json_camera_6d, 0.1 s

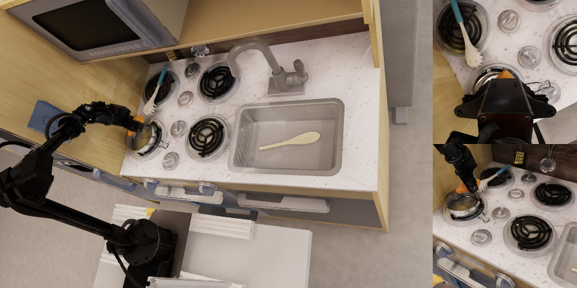R -213 -54 890, 55 9 83, 70 48 -52, 29. Camera 767, -46 -36 -81
{"arm": {"position": [-0.213, -0.054, 0.890], "rotation": [0.446, -0.872, -0.202, 0.705, 0.482, -0.521], "gripper": 0.029}}

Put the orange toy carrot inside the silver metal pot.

{"arm": {"position": [-0.224, -0.036, 0.908], "rotation": [0.474, -0.867, -0.150, 0.686, 0.471, -0.554], "gripper": 0.000}}
